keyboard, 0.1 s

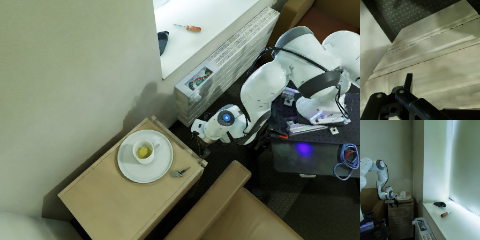R 82 1130 417, -28 96 0, 33 10 -94, 88. Camera 1266, 0 89 45, 100 0 0

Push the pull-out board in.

> a4 s4
